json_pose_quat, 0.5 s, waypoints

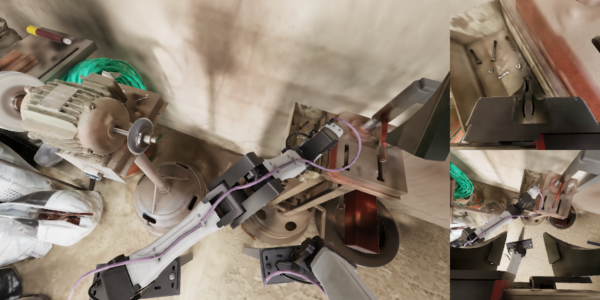R 163 -288 1355, 69 -14 -71, -20 -98 0, 87. L 366 -384 940, 55 -66 -51, -77 -64 -1, 8. Camera 60 8 1552, 46 -7 -88, -8 -100 4
{"right": {"position": [0.163, -0.288, 1.355], "rotation": [0.036, 0.919, -0.093, 0.380], "gripper": 0.087}, "left": {"position": [0.366, -0.384, 0.940], "rotation": [0.208, 0.786, -0.373, 0.447], "gripper": 0.008}}

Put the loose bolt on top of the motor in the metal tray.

{"right": {"rotation": [0.035, 0.920, -0.092, 0.380]}, "left": {"position": [0.375, -0.393, 0.942], "rotation": [0.211, 0.782, -0.367, 0.457], "gripper": 0.023}}
